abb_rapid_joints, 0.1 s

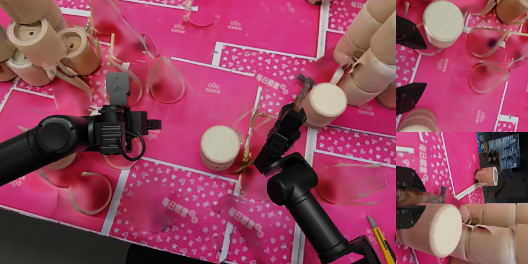R joints -28 -29 46 -83 -59 4 -58, 629 -260 119, 82 -36 -46, -41 -91 -1, 25. L joints -71 61 -72 -119 149 23 85, 460 201 245, 30 6 -95, 19 -98 0, 62. Camera 214 5 1021, 31 5 -95, 14 -99 0
T_ROB_R: MoveAbsJ [-27.6,-28.7,46.1,-82.8,-58.9,3.9,-58.4], vmax, fine, tool0;
T_ROB_R: g_MoveTo 24.9;
T_ROB_L: MoveAbsJ [-70.9,61.1,-71.8,-118.5,148.9,22.6,85.3], vmax, fine, tool0;
T_ROB_L: g_MoveTo 62.0;

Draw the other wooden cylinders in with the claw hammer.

T_ROB_R: MoveAbsJ [-25.7,-29.0,46.3,-84.1,-58.2,2.9,-60.7], vmax, fine, tool0;
T_ROB_R: g_MoveTo 0.0;
T_ROB_L: g_MoveTo 61.6;
